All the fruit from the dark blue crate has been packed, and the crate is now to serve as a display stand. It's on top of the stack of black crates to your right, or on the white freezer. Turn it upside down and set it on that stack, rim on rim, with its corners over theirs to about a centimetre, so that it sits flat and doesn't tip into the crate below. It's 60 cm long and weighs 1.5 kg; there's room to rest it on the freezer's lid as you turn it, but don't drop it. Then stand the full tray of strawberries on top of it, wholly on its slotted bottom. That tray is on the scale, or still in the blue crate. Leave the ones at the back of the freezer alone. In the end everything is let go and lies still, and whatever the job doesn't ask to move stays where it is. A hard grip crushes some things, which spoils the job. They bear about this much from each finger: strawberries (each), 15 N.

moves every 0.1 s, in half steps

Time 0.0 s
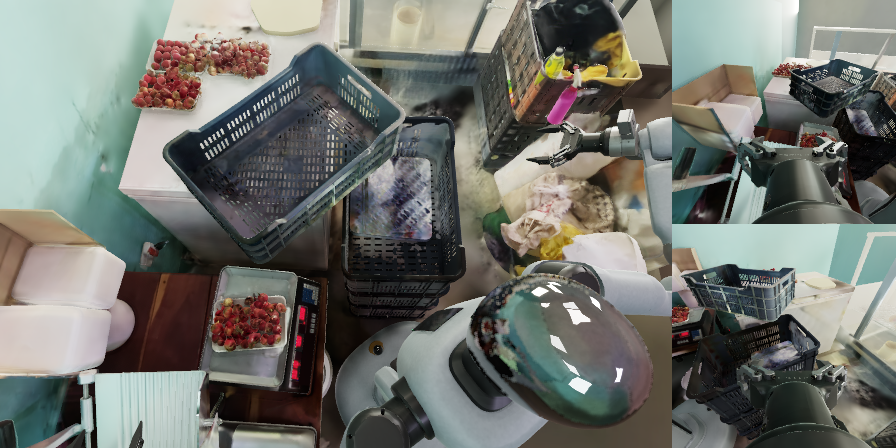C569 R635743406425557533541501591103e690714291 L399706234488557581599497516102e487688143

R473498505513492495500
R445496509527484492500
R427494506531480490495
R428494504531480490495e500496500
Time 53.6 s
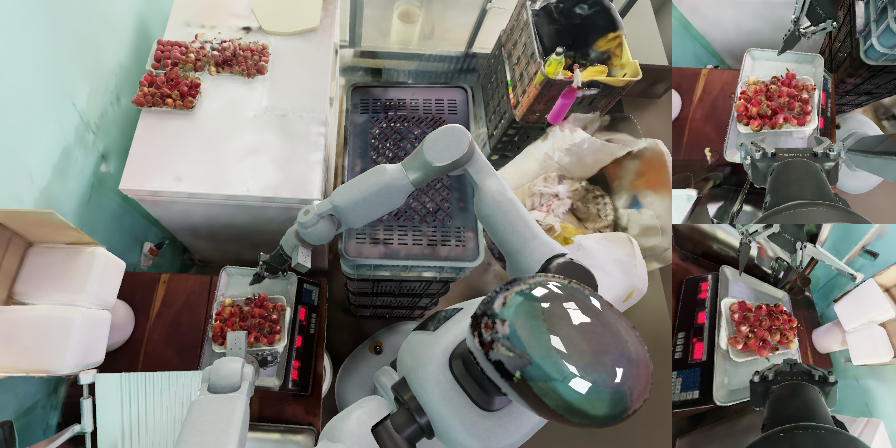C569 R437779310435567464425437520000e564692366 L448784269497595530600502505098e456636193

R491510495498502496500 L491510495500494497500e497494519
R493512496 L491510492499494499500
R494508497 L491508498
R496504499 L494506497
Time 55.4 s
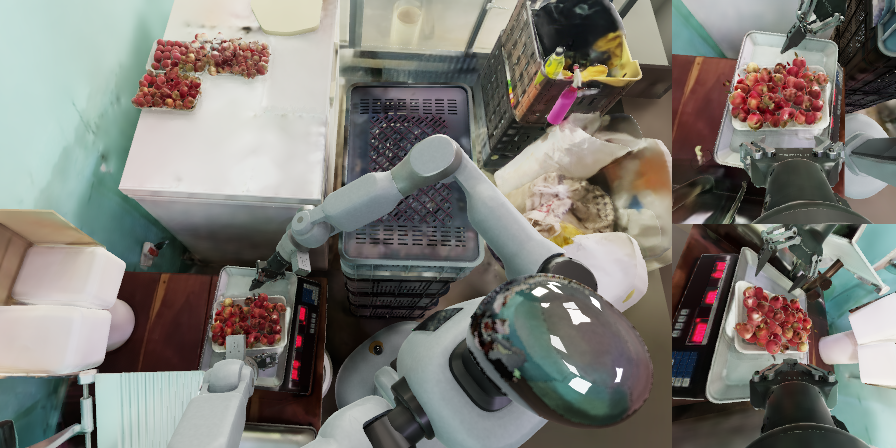C569 R436790308438567459426432500000e559696363 L444797268497596529600501508098e447647196

R499548499510484507500 L475540504
R501546499506488503500 L472530501
R501540499504494501500 L472524501
R501524490 L481512509
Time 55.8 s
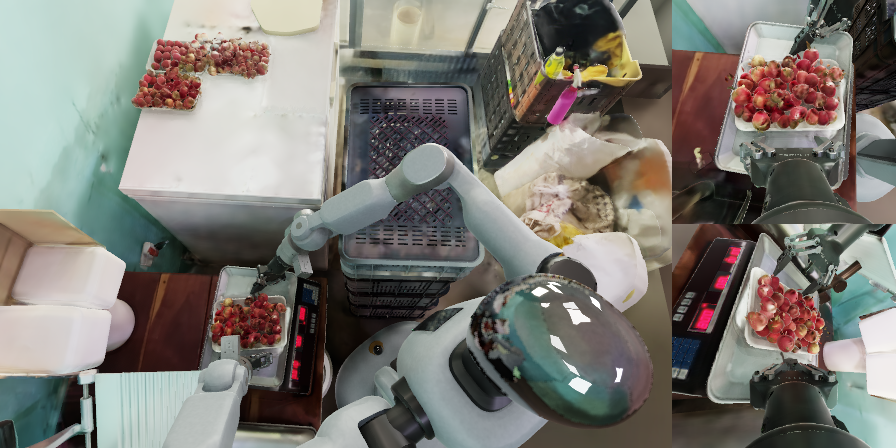C569 R436798307439567458429430492000e556699361 L440803268496596529600501508098e443653196

R503510481 L491504519e492506514
R503500476 L495498526e492502517
R505500474 L495498526
R502500477 L495500520
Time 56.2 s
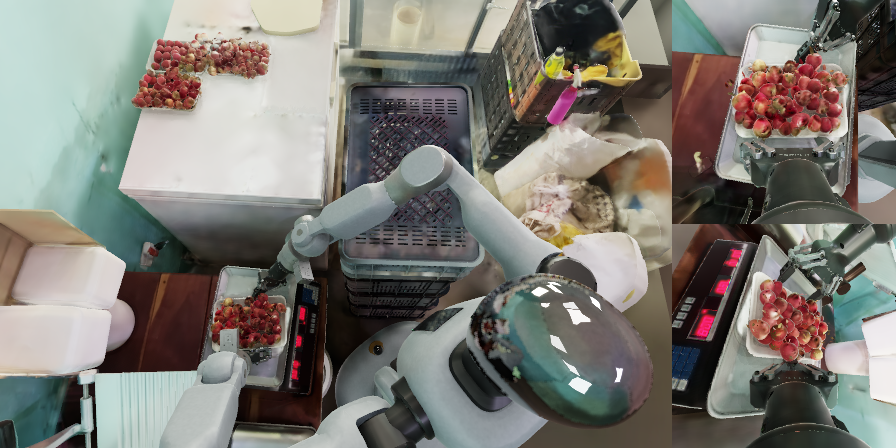C569 R436799304439568459428431492000e555700360 L439804271497596528600501508098e442655198

R502498480 L497498521
R500500500500500500500 L500500500500500500500
R500500500
L501500490
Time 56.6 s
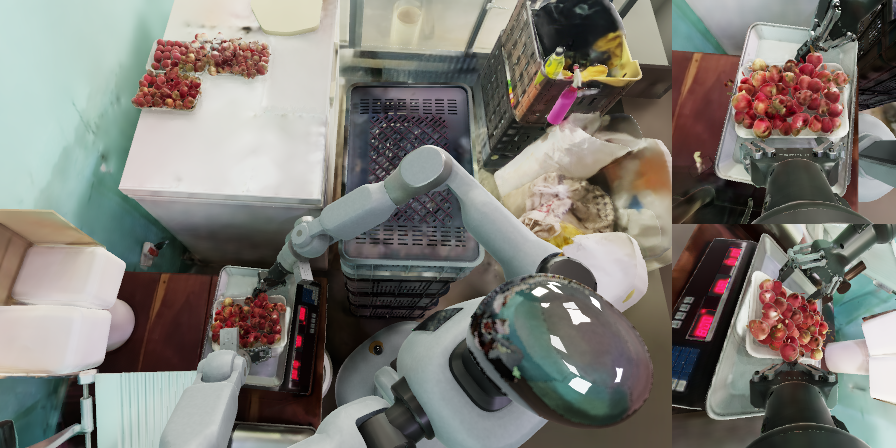C569 R436799304439568459428431492000e555700360 L439804271497596527600501508098e441656198

L500498492
L501500493
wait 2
R501500496 L503498503
R501498493 L503496506
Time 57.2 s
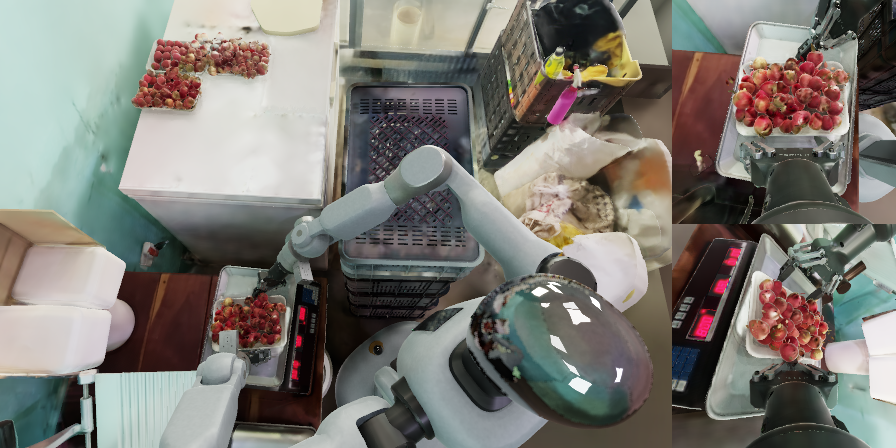C569 R436799304439568459428431492000e555700360 L439804271497596527600501508098e442655198

R501498490 L503496508
R502498489 L502496510e499488518
R501498487500498500500 L500496511503500500500e499486521
R501498484 L499496516
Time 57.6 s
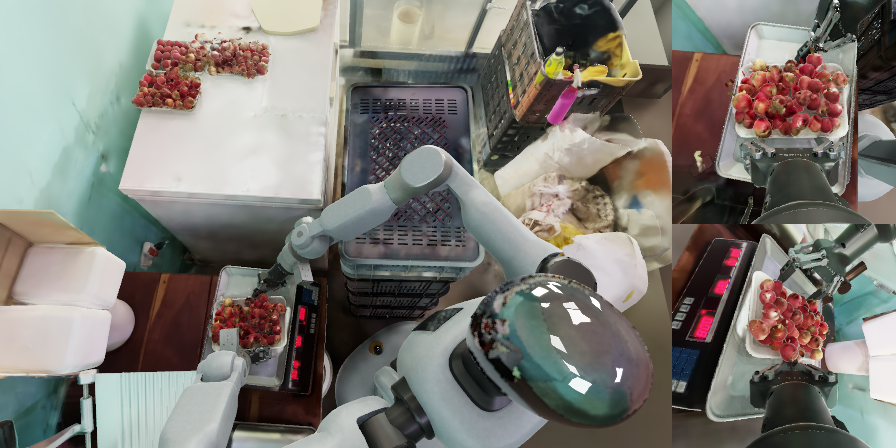C569 R436799304439568460428431491000e555700360 L439804271497596527600501508098e441653200

R502498483497496500500 L499498516
R503498481 L499496518
R503494481 L499490518
R503488481 L499484518
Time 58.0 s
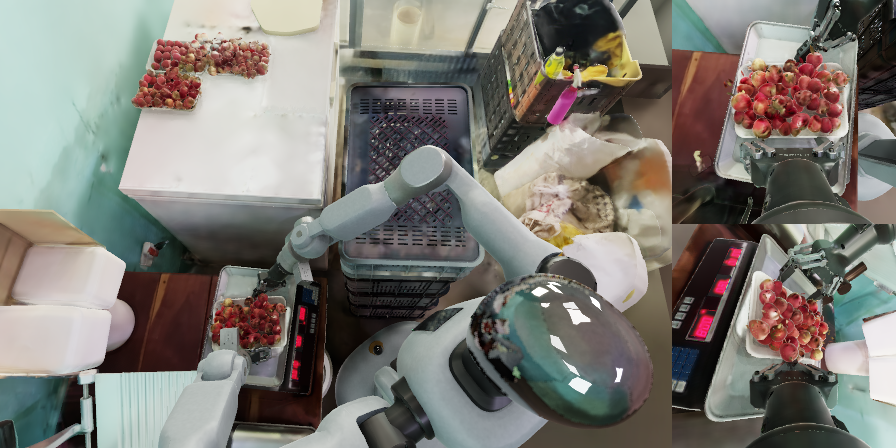C569 R436799304439568459428431491000e555701360 L439804271497596526600501508098e441654201

R504476484 L498472520
R502464486 L497462521e516464509
R498450493 L496450528507500501500e520456513
R499442499 L494444536507500501500
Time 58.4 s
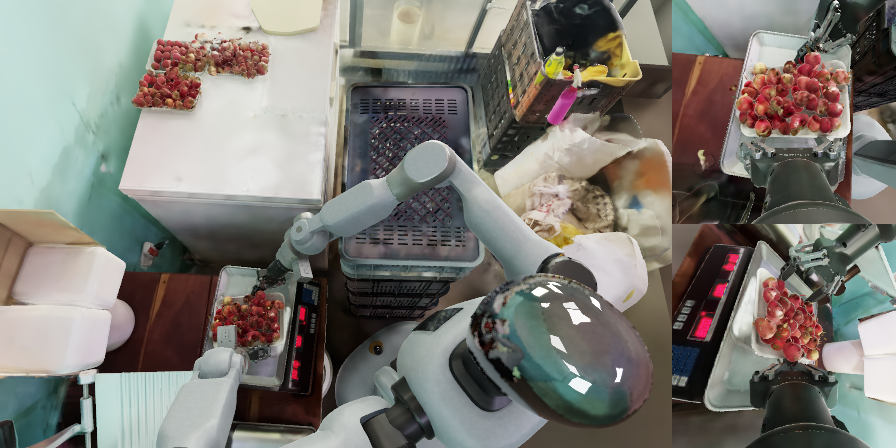C569 R436794305439569460428431491000e556697361 L439799272497596526600500509098e444648202

R505438510 L499440548
R511438518 L504440552
R509462508 L502458542e513472518
R505482491 L497480527e508482515
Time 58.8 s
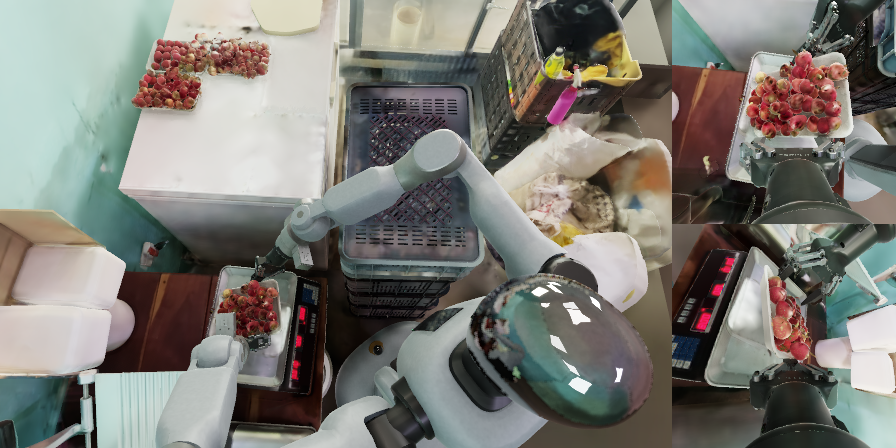C569 R436784311439568460428431491000e560691364 L441789278497596528600500509098e447641204

R506496481 L495494514
R503496481 L495494514
R502496483 L495492514
R502496483 L495492514
R504496484 L495494514
R504496484 L495494514
R504496484 L495492514
R504496484 L495492514
R504496484 L495494514
R504496484 L495494514
R504496484 L495494514
R504496484 L495494514
R504500484 L495496509503488503500
R504502484 L494500503503476503500
